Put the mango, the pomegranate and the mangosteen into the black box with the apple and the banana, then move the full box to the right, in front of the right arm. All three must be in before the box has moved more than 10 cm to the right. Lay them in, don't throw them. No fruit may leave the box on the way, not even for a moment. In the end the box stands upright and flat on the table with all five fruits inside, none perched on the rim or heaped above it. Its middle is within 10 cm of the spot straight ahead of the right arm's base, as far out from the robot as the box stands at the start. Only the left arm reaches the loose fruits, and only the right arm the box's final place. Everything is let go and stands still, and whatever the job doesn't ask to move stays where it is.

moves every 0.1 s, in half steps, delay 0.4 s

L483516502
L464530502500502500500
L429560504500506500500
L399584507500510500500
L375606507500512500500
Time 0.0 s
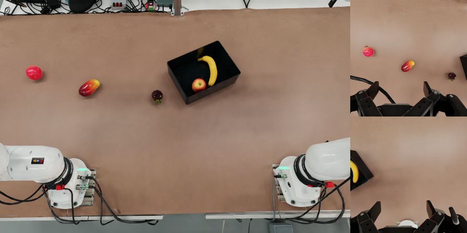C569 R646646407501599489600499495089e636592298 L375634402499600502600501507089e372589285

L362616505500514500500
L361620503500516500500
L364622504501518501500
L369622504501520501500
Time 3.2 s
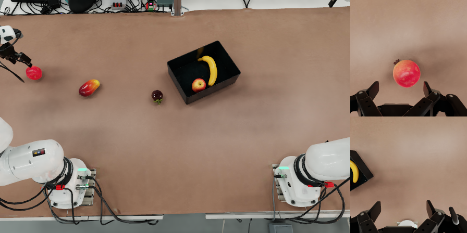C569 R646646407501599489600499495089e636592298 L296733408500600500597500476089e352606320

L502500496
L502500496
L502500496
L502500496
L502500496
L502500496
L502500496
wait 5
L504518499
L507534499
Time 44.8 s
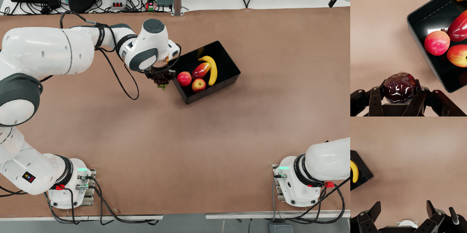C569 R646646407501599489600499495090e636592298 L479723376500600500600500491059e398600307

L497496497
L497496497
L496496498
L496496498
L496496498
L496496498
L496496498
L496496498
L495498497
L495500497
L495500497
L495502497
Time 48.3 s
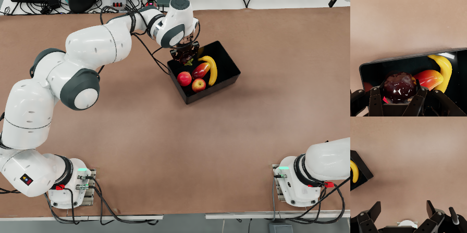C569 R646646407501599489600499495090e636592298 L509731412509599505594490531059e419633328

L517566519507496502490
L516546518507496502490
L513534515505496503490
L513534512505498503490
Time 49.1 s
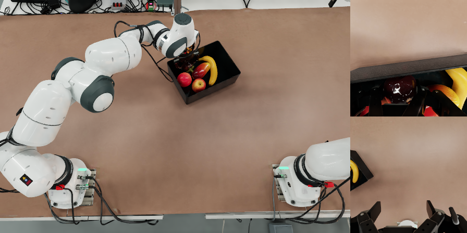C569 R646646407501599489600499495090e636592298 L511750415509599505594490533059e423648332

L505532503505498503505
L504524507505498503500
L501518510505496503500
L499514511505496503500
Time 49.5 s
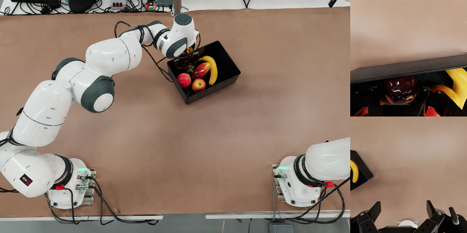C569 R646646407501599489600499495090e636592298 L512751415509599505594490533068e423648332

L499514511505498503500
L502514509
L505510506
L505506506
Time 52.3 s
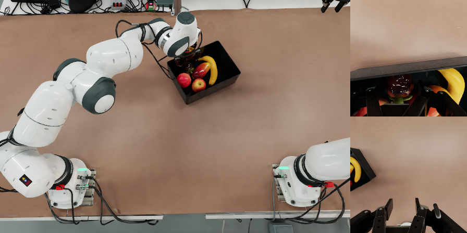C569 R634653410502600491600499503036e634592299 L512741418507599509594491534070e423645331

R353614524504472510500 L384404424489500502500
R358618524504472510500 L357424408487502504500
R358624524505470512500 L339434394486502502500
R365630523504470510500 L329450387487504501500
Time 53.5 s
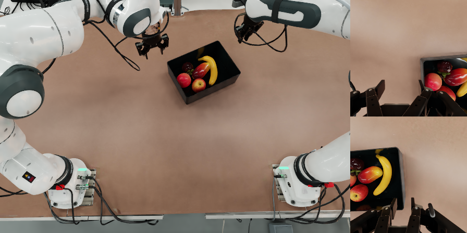C569 R574705420495600497591505540032e622601317 L468703398498600501593502536070e396601309

R501520504 L476500467500504492500
R503502503 L491502478500502492500
R504498502 L498504486500502492500
R504498502 L499502487500502492500
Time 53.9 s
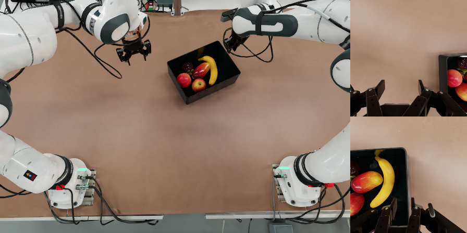C569 R567724421494600496590508542032e618608325 L451700389496600500593504535070e387594298

L499502487500502492500
L496500487499502493500
R502498496 L494496490
R500498494 L495494494
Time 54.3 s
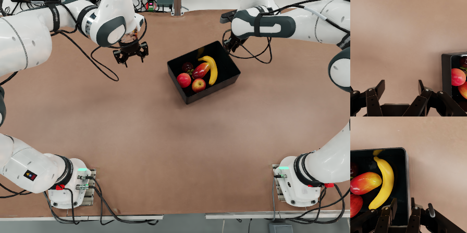C569 R567725422493600496590508543032e618608326 L450700387496600500594503535070e385592295

R500498494 L499494499
R502500496
R502500496 L504502502
R502500496 L504504502
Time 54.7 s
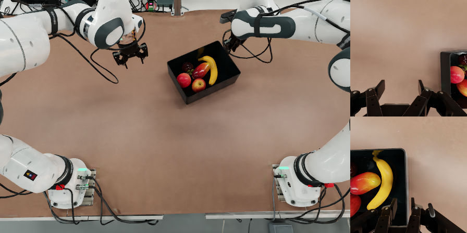C569 R567725422494600497589506544032e618608326 L449700386500600500594500535070e384592294

R503498497 L504504502
L504504502
L504504502
L504504502
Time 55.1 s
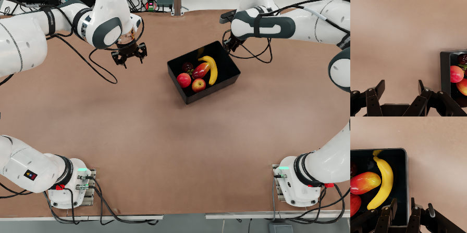C569 R567725422494600497589506544032e618608326 L449700385500600500594500534070e384591293

L504504502
L504504502
L504504502
L503504503
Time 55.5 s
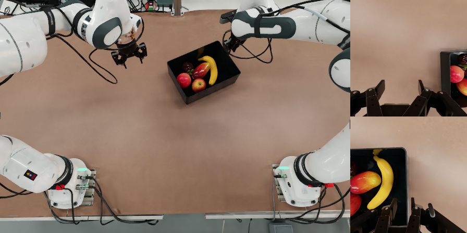C569 R567725422494600497589506544032e618608326 L449700385500600500594500534070e384591293

L503502503
L501500504
L502498506
L502498506
L502498506
R499518501 L501498504
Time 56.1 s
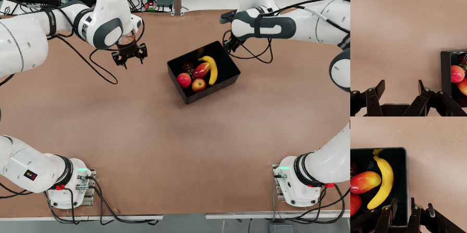C569 R567725422495600497589506544032e618608326 L449701385500600499594501534070e384592293

R496534501 L503498503
R493558501
R491578502
R490584504
R490582506
R490566506
R490550506
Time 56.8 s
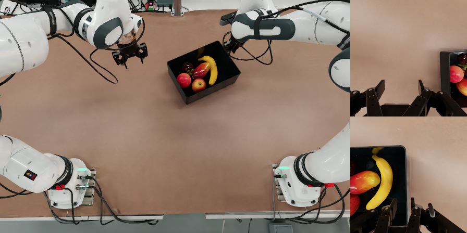C569 R567728421494600498589506544032e618609326 L450700386500600500594500534070e384592294

R491532508
R491518508
R491512508
R491510508
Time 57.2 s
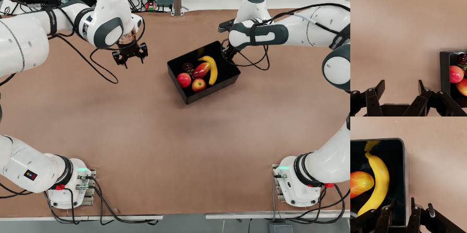C569 R567739420494600497589507544032e617612330 L450700386500600500594500534070e384592294

R491510508500500497468
R494510508500502497468
R494508508500502500470
R495506510500502500487
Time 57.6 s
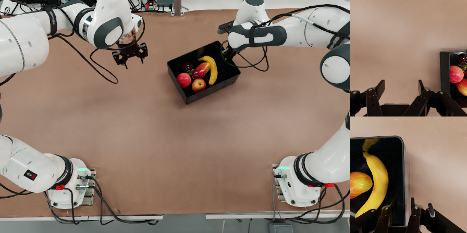C569 R567740420494600497589507545032e617613331 L450700386500600500594500534070e384592294

R493506507500502500494
R493504507500502500494
R493504507500502500494
R493504507
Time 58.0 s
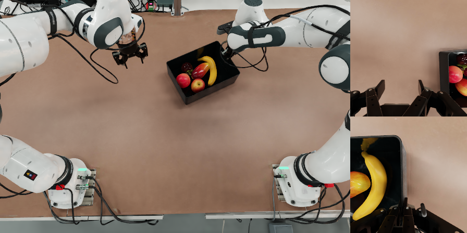C569 R567741420495600497589506545006e616613331 L450700386500600500594500534070e384592294

R494504505
R494504505
R496504504
R496492504
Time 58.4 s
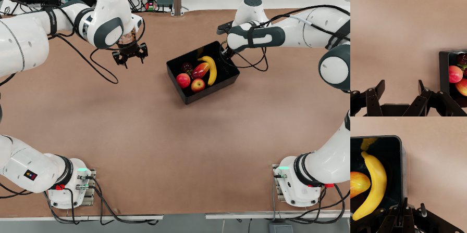C569 R567741421495600497589505545006e616613331 L450700386500600500594500534070e384592294

R497478503
R514462504
R533444500
R571438498
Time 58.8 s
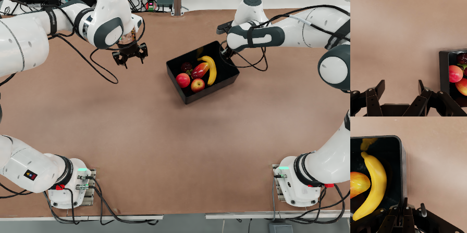C569 R566741421495600497589505545006e616613331 L450700385500600499594500534070e384592294

R604434493
R633438486
R649444477
R653454468497496503494
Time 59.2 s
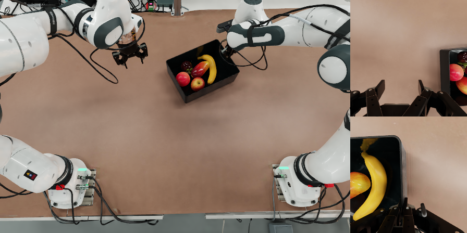C569 R568739423495600498590505543006e617613331 L450700385500600499594500534070e384592294

R650460460496496504494
R643464459497496505494
R638464460498496507494
R634464461498496510494
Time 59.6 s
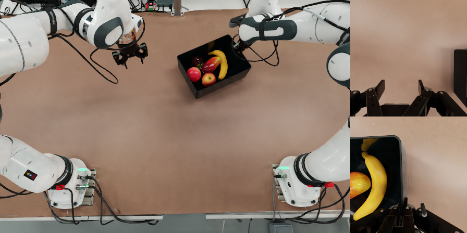C569 R584736427497600499590503543006e622611330 L450700385500600499594500534070e384592294

R631464464498496510494
R628464466501498510494
R625466466501498510494
R622466466501498510494
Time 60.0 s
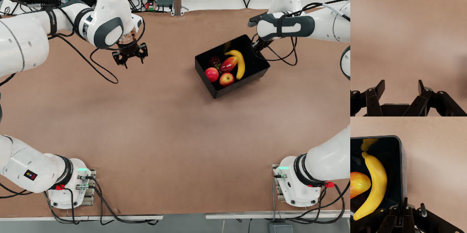C569 R610735427499600497590502543006e629608328 L450700385500600499594500534070e384592294

R621466467501498510494
R622468469501498510494
R619468469499498511494
R611472471499496511494
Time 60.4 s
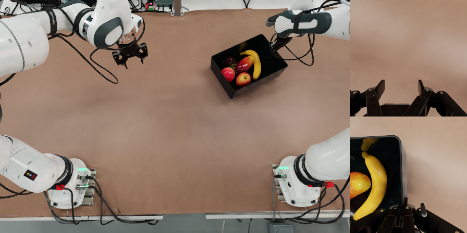C569 R632735427499600497590502543006e635607327 L450700385500600499594500534070e384592294

R603478475501496513494
R583490479501498513494
R569500484499498511494
R540516488499498511494
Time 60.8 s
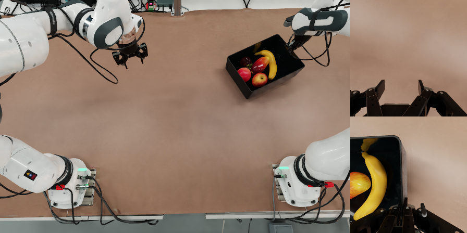C569 R650735426500600497590502543006e640606326 L450700385500600499594500534070e384592294

R519528494499496511494
R500526497502496511494
R493522498504496510494
R490508495504498510494
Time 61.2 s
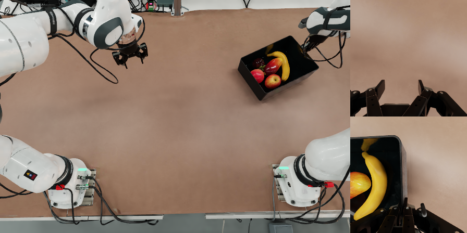C569 R666735424499600497590502543006e645607326 L450700385500600499594500534070e384592294

R488498492501498510494
R488498492501498510494
R488498492501498510494
R489498494501498510494
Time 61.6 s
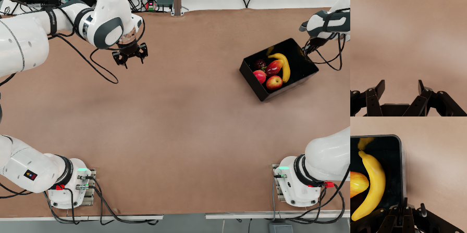C569 R669740424499600496590503543006e646609329 L450700385500600499594500534070e384592294

R489498494502498509494
R488498492502498509494
R489498494501498510494
R489498494501498510526
R489498494502498509526
R488498492502498509526
R491498492502498509514
R493496493502498506500
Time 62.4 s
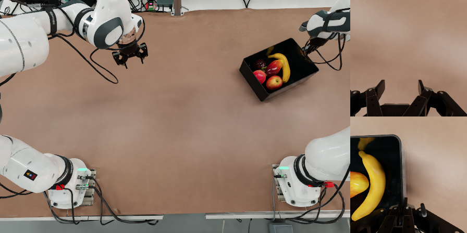C569 R669740424499600496590503543006e646609329 L450700385500600499594500534070e384592294

R498496491
R500496492
R498496491
R496494493
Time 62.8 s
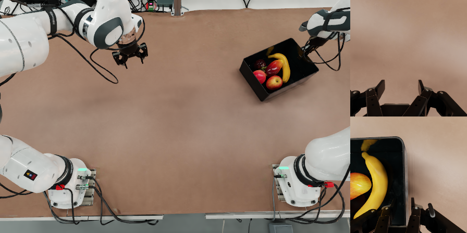C569 R667741424495600497590505544032e646609329 L450700385500600499594500534070e384592294

R495494494
R496492496
R499492496
R500470497
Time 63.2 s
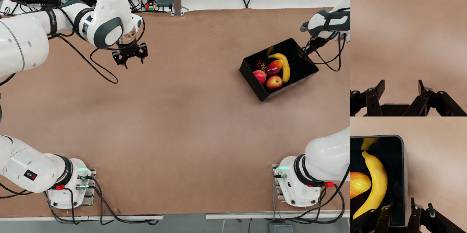C569 R668741424495600497589506544032e647609329 L450700385500600499594500534070e384592294

R503450497
R504410499
R506378498
R507356499
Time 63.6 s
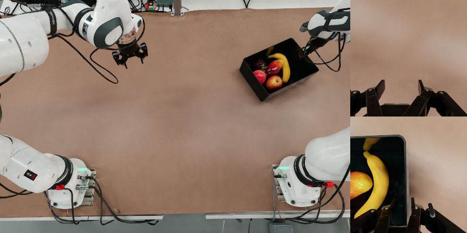C569 R667740423494600498589506545032e647609328 L450700385500600499594500534070e384592294

R510348502
R511374503
R512404505
R511450506493502498500
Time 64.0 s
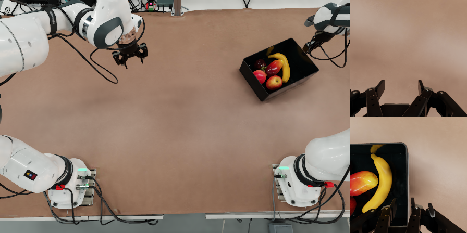C569 R667726423494600499589506545032e645604322 L450700385500600499594500534070e384592294

R511482506493502498500
R512502508493502498500
R514508509495502497500
R512508511495502497500
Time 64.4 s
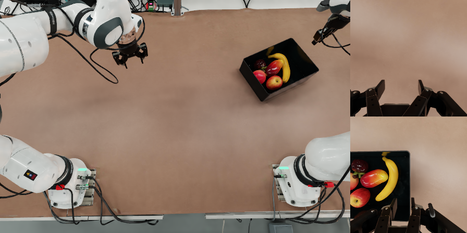C569 R668709423494600500589506545032e644599315 L450700385500600499594500534070e384592294

R512508511
R512506511
R513506512
R512506511
R508504506
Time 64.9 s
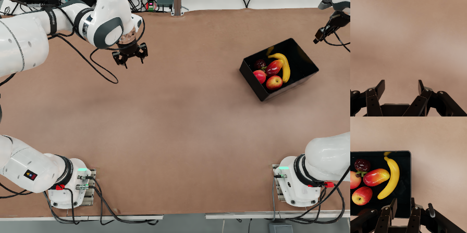C569 R667707422493600499589507545032e644599314 L450700385500600499594500534070e384592294

R506500500
hold
R499496496
R497496497
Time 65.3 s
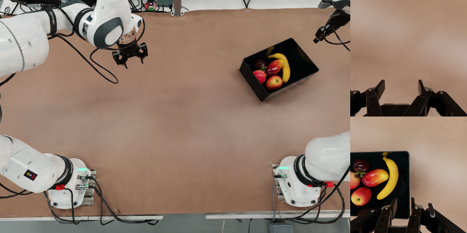C569 R669708424493600497589507544032e645600316 L450700385500600499594500534070e384592294

R499496496
R499496496
R500496494
R500496494
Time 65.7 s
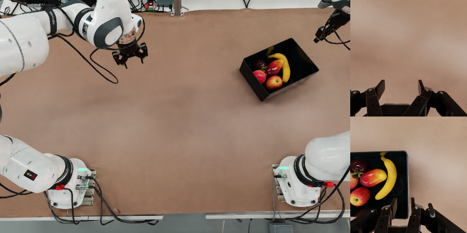C569 R669708425494600497590506544032e645601317 L450700385500600499594500534070e384592294

R499496496
R499496496
R499496496
R498498494
R498500494
R498502494
R499502496
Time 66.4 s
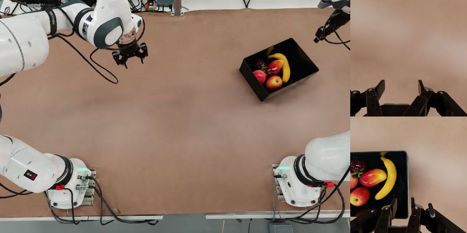C569 R669708425495600497590506544032e644601317 L450700385500600499594500534070e384592294

R499502496
hold
hold
hold
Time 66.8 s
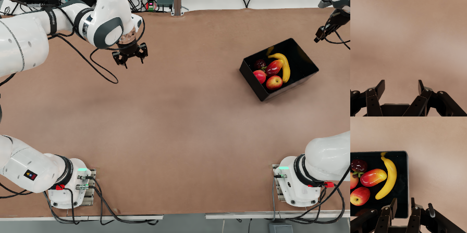C569 R669707424495600497590506544032e644600317 L450700385500600499594500534070e384592294

hold
hold
hold
hold
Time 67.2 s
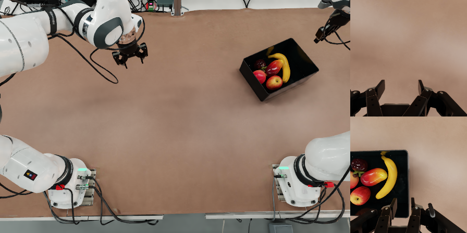C569 R669708424495600497590506544032e644600317 L450700385500600499594500534070e384592294

hold
hold
hold
hold
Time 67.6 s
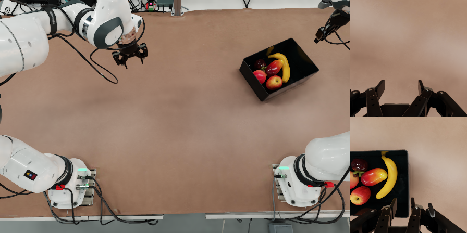C569 R669708424495600497590506544032e644600316 L450700385500600499594500534070e384592294

hold
hold
hold
hold
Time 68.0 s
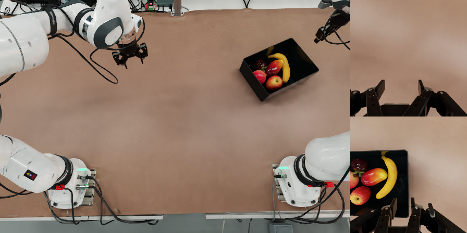C569 R669708424495600497590506544032e644600316 L450700385500600499594500534070e384592294

hold
hold
hold
hold
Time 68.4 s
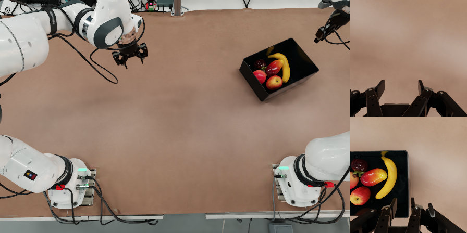C569 R669707424495600497590506544032e644600316 L450700385500600499594500534070e384592294

done
